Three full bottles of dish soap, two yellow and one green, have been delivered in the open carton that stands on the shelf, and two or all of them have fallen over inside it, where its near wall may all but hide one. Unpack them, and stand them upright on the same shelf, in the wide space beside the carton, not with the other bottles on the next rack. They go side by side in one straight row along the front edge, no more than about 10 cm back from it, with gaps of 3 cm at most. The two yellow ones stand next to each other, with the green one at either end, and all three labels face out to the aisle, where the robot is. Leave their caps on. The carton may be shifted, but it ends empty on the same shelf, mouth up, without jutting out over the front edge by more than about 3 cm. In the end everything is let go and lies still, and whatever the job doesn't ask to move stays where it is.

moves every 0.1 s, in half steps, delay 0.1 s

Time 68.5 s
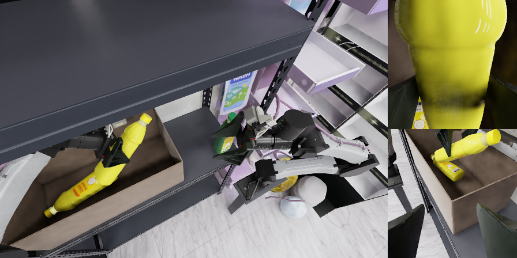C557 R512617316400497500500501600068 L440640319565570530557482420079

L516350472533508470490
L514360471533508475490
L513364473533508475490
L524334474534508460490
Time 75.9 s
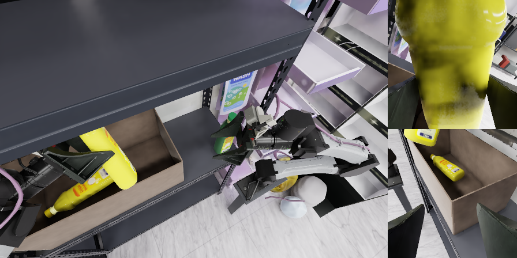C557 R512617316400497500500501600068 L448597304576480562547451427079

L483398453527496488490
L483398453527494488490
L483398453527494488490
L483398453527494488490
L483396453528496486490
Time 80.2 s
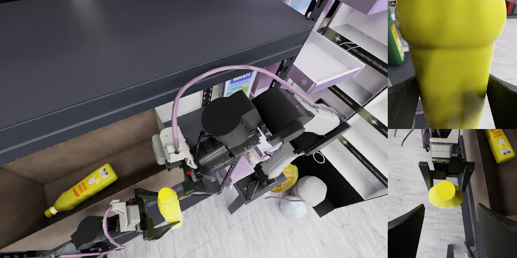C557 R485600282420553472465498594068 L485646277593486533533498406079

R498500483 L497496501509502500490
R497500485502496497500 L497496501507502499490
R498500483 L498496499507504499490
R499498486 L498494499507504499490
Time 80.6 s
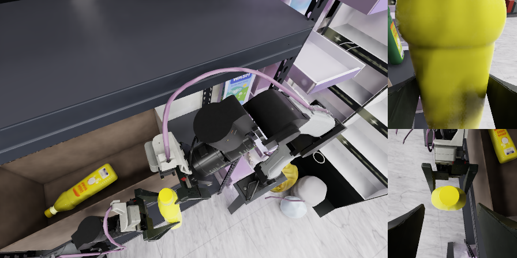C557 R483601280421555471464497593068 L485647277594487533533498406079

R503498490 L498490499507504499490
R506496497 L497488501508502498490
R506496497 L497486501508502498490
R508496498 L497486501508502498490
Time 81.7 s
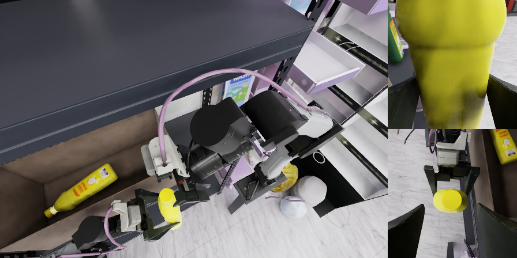C557 R483601279422555470463497593068 L485648277594487533533498406079

R505500498 L498486499508504498490
R505500498 L500486500508502498490
R505500498 L500486500508502498490
R505500498 L500486500508502498490
R505500498 L500486500508502498490
R505500498 L500486500508502498490
R504500500 L500486500508502498490
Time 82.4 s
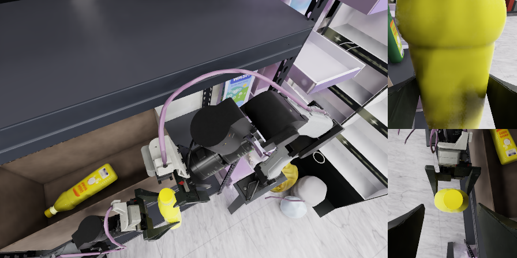C557 R483601279422555470463497593068 L485648277594487533533498405079

R504500500 L500488500507502499490
R504500500 L500490500
R504500500 L499490502
R504500500 L499490502
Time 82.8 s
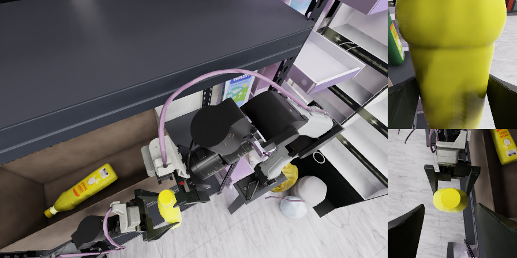C557 R483601279422555470463497593068 L485647276594486531532501405079

R504500500 L499490502
L499490502
L499490502
L499490502
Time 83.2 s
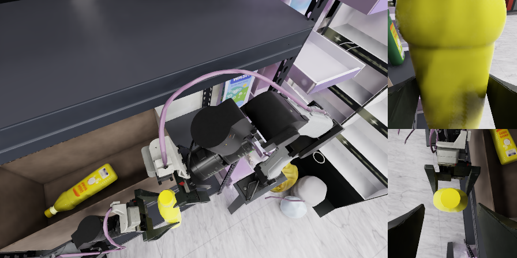C557 R483601279422555470463497593068 L485647276594487531532501405079

L499488502
L500488500
L500488500
L500488500
L500488500
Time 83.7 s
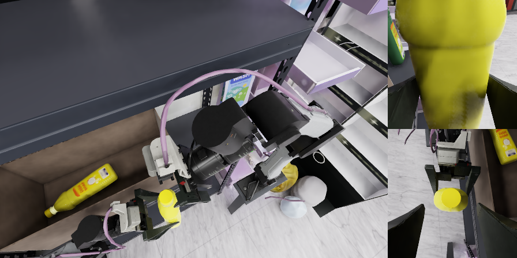C557 R484600279421554470463497593068 L485648277594487531532501405079

L500488500
L500488500
L500488500
L500488500
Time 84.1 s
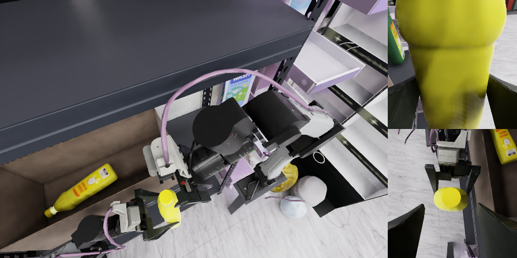C557 R484600279422555471463497593068 L485648277594487531532501405079

L500488500
L500488500
L502488501
R503522502498500503500 L502488501
R508542502493500508500 L502488501
R510532503494500506500 L502488501
R498526499 L502488501
R482522492 L502488501
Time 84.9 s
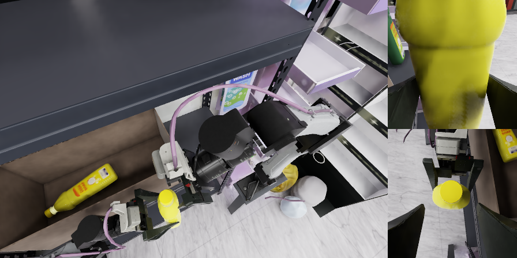C557 R485607279420552470464498593068 L485648277594487531532501405079

R480526491497500501500 L502488501
R482524492 L502488501
R481514494 L502488501
R482510495 L502488501
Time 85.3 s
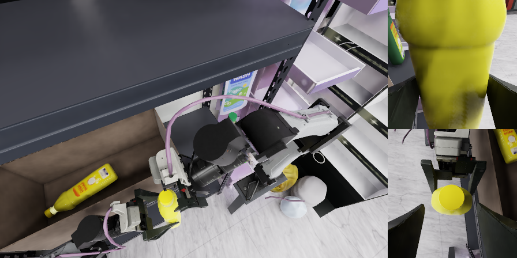C557 R483611278420552470464498593068 L485647277594487531532501405079

R482510495 L502490501
R484508496 L502492501
R484510496 L502492501
R482512495 L502492501
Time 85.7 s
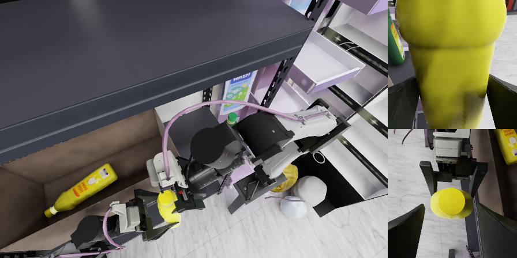C557 R481613277420551470464498593068 L485647277594487531532501405079

R481514494 L502492501
R484510496 L502492501
R486508497 L502492501
R486508497 L502494501
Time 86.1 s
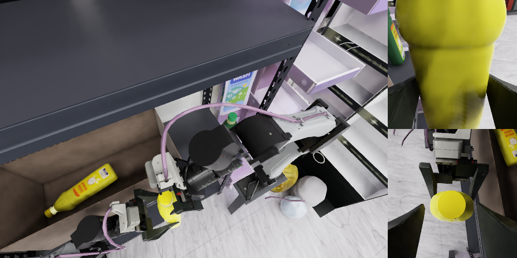C557 R481614277420551470464498593068 L485647277594486531532501405079

R486506497 L502494501
R488506498 L502494501
R488506498 L502494501
R488506498 L502494501
R488506498 L502494501
R488506498 L502494501
R490506497 L502494501
R492506498 L502494501
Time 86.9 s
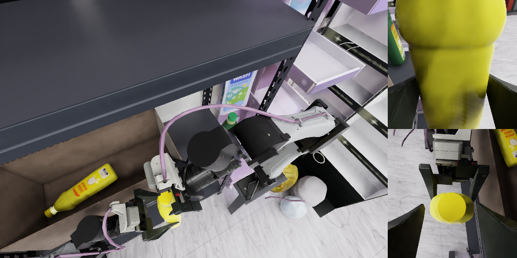C557 R480614277420551470464498593068 L485647277594486531532501405079

R497502498
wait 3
R498496499
R497492501
R497486501502498501500
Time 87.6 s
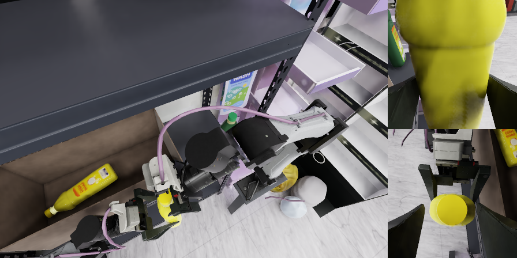C557 R479615276420552469464499593068 L485646277594486531532501405079

R499478502
R499474502
R501474503
R501480503
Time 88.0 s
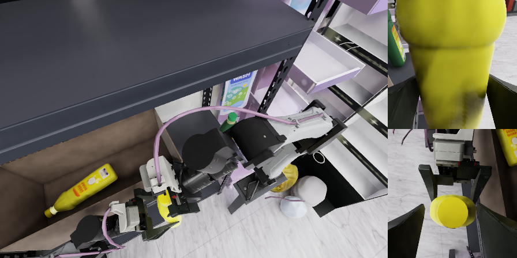C557 R479615276420552469463499593068 L485646277594486531532501405079

R501482503
R501482503
R501482503
R501482503
R501484503
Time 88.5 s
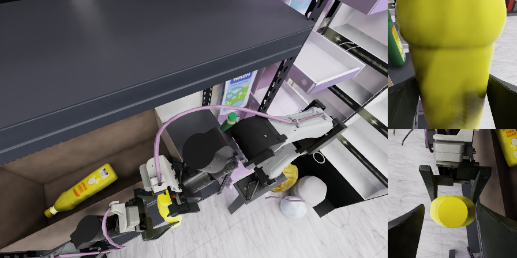C557 R479614276420552469463499593068 L485646277594486531532501405079

R501490503
R499496502
hold
hold
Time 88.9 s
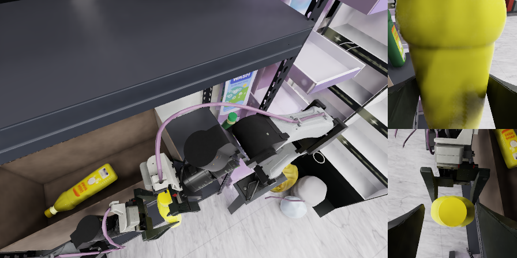C557 R479613276420551469463499593068 L485646277594486531532501405079

hold
hold
hold
hold
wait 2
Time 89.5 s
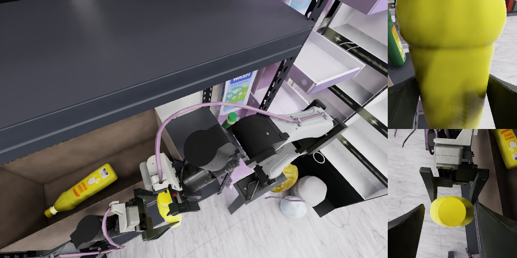C557 R479612276420551469463498593068 L485646277594486531532501405079

R502500501500500500460
R502500501500500500460
R500500500500500500460
R501500498500500500468
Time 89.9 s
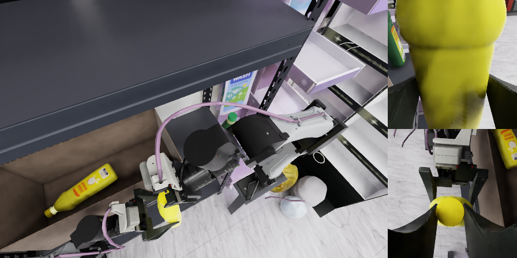C557 R479612276420551469463498593032 L485646277594486531531502405079

R500500500500500500469
R500500500500500500469
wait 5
R504480500496500507490 L498524499495500504490
R506460501493500512490 L497548496490502510490
R511440501490500517490 L497568494485502514490
R514422503489500524490 L495590493479502520490
R512422502489500524490 L494590494479500520514
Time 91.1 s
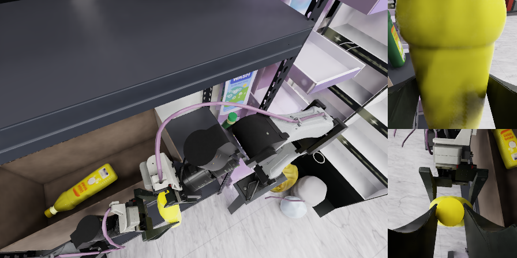C557 R479612276420551469463498593032 L485646277594486531531502405079

R514424503489500524490 L494588494480500519509
R514424503489500524490 L494588494480500519508
R512422502489500524490 L492594493479500520500
R512422502489500524490 L492598493477500521500
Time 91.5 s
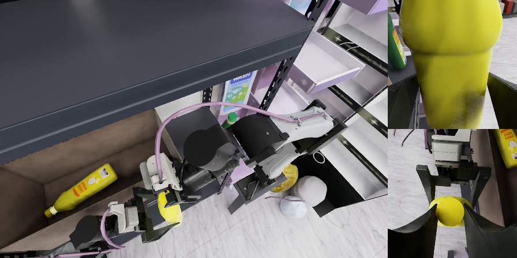C557 R479613277420551469463498593032 L485645277594484531531502405086

R512422502489500524490 L493598492477500521500
R512420502489500524490 L492598493477500521500
R511420501488500525490 L492600493477500524500
R510422503489500524490 L468600484477502521500
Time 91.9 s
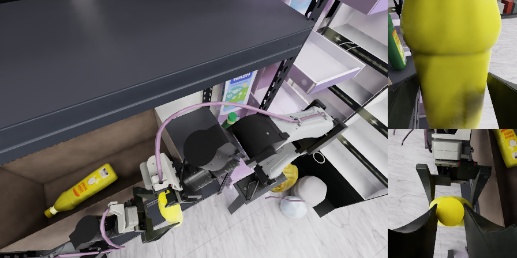C557 R479613277420552469463498593032 L485644277594484531531502405086

R511424504489500524490 L444600478477500521500
R511424504489500524490 L424608469474502522500
R512424502489500524490 L419624464469502526500
R512426502489500524490 L446634470466504527500
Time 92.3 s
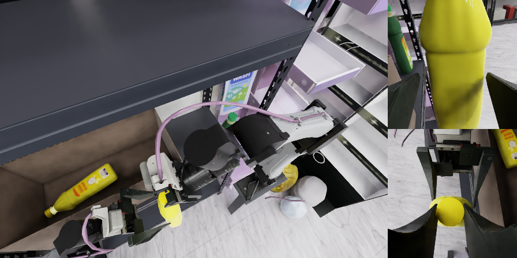C557 R479612277420551469463498593032 L475640275593479532533505406086

R526428515488508521490 L447634468465506526500
R525428516488508521490 L464638475464506528500
R540434527487514518490 L450632470465504526500
R552452538490522513490 L465630473465504526500
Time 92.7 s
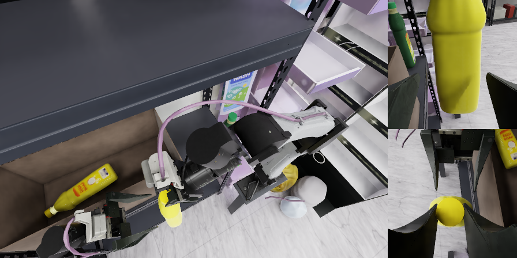C557 R480611278419550470464498593032 L469640273593480531533505406086

R562470549493530508490 L476630477464504523500
R567484561493538508490 L491632483464504523500
R565492569492546509490 L493636487463502525500
R547484556491540511490 L492636489462502527500
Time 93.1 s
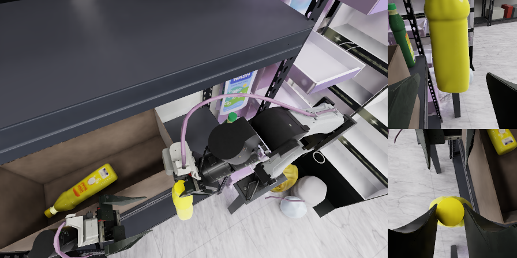C557 R491612284417552481476498597032 L467639271593479530532506405086

R545482562490542513490 L492634491463502525500
R546488569490546513490 L492634491463502525500
R538488558490540513490 L493632492463502525500
R541492566493544512490 L493632492463500525500
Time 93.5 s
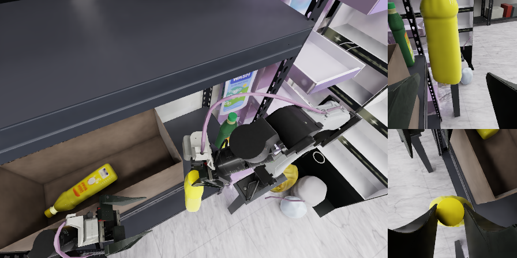C557 R498614292415552494493498600032 L467640271593479530531506405086

R540496575493548512490 L493632492463500525500
R531492563492540514490 L493632492463500525500
R530496574495544513490 L493632492463500525500
R529498583497550514490 L493632492463500525500
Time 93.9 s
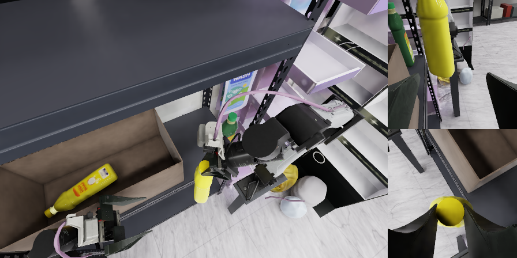C557 R504616300415552507508499600032 L467640271593479529531506405086

R521496569495544513490 L493632492463500525500
R522496579498548512490 L493632492463500525500
R519496589499554513490 L493632492463500525500
R520496599498560515490 L493614492468500521500
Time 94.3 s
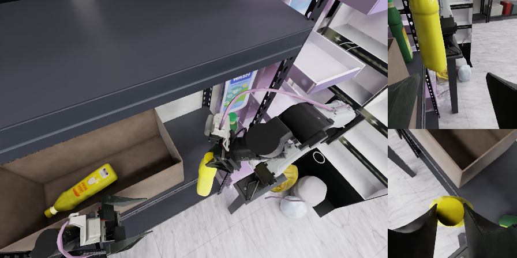C557 R508618307417552519522500598032 L467644271594484530531503405086

R520496603499562513490 L493580492478500515500
R513494599502562513490 L494546494486500508500
R504492594503560511490 L496536495490500506500
R493490590505558512490 L496534495492500507500
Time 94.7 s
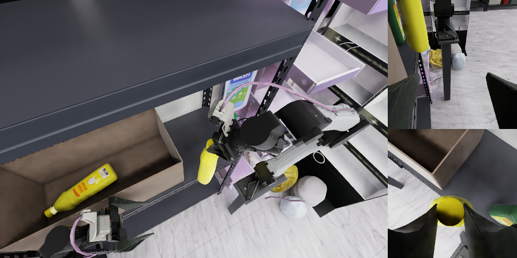C557 R511620320425552541548501588032 L466652270595491531531496405086

R485490588507558508490 L496536495492500507500
R488484587506558510490 L496534495493500505500
R494472588505556516490 L496534495493500505500
R503468584505552519490 L494534494492500507500
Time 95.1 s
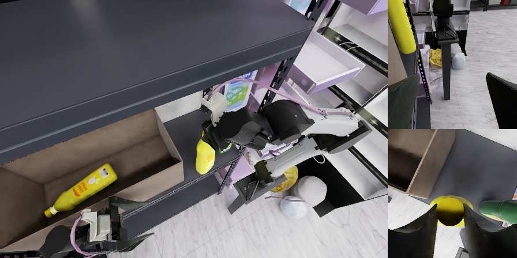C557 R508624331439556557567497574032 L466652271595491531531497405086

R507466577507548520490 L494534494492500507500
R506468559510536519490 L494534494492500507500
R507472550509532517490 L494530494493500505500
R509478544510528515490 L494530494493500505500
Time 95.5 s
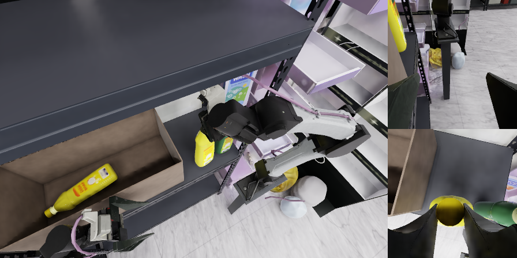C557 R509625338447555564576499565032 L466652270595492531531496405086

R512484544510528510490 L494530494493500505500
R511488541511526509490 L494530494493500505500
R511490541511526509490 L494530494493500505500
R512492539511526509490 L496524495495500504500
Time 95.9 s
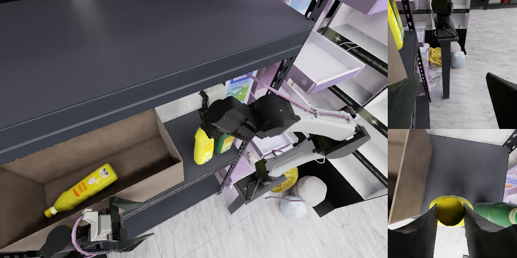C557 R509625341450555567580500560032 L466654270595493532531495405086

R514496540512524507490 L497518496
R514498540510524506490 L501512498
R514494536510522506490 L500508500
R511490529510520506490 L500506500
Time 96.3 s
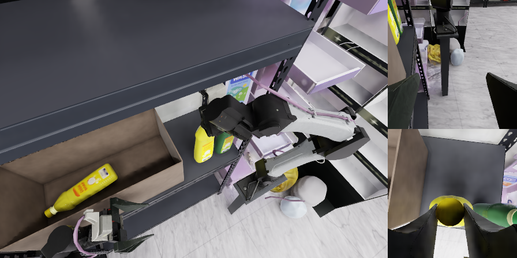C557 R510626343453555569583500556032 L465656270595494532531494405086

R510488524512518507490 L500504500
R510488524512516507490 L500504500
R511486525512516507490 L500504500
R512486523512516507490 L500504500
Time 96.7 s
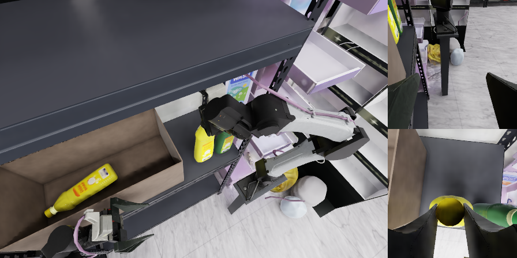C557 R510627343454555569583500556032 L466656270595494532531494405086

R512486523512516507490 L501504498
R512486523512516507490 L500504500
R512486523512516507490 L500504500
R512486523512516507490
R512486523512516507490
R512484523512516507490
R512484520510512506490
R510486515509510505490
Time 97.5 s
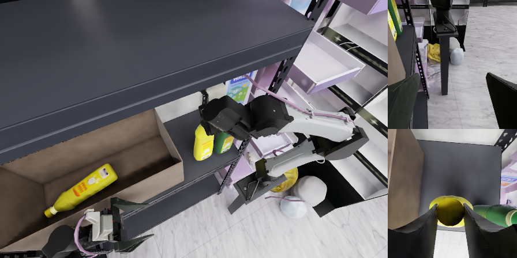C557 R510626345456553572585500552032 L466656270595495532531494405086

R510488510505508503490
R510488510505506503490
R510488510505506503490
R510488510506506501490
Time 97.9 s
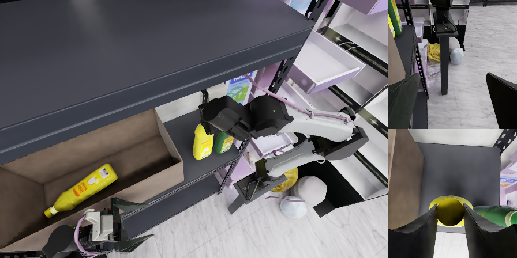C557 R510626345456552573586500552032 L465656270595495532531494405086

R510488510506506501490
R526488510506504506490
R542488512507500508490
R543496513507500508490
R536504513507500504490
R524520511
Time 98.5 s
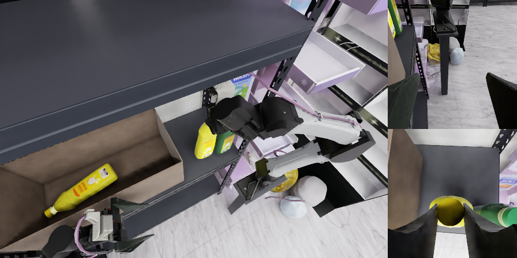C557 R515626346453550573585504552032 L465656270595495532531494405086

R516532509
R510530503
R503522499504498497490
R500516496503498499490
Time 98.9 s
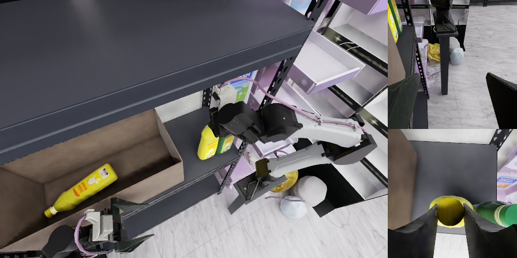C557 R517633346454550573585502552032 L465656270595495532531494405086

R498512495501498498490
R499510493
R498504495
R498506495501498498490
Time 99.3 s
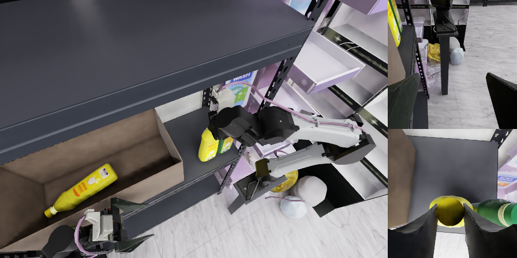C557 R517636345454551573585500553032 L465656270595495532531494405086

R498508495
R498510495501498498490
R498512495
R500512496
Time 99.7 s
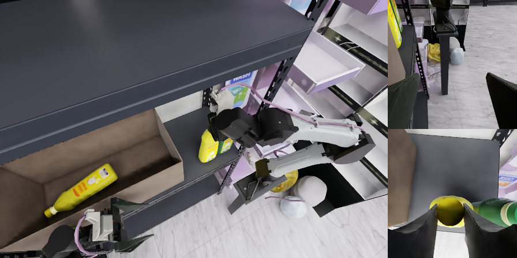C557 R516636345454551572584500554032 L465656270595495532531494405086

R500512496
R499512497
R499510497
R499512497
R499510497
R499512497
R499510497
R499512497
R499510497
R499512497
R499512497
R499510497
R499512497
R499510497
R499512497
R499512497
R499512497
R499512497
R499512497
R499512497
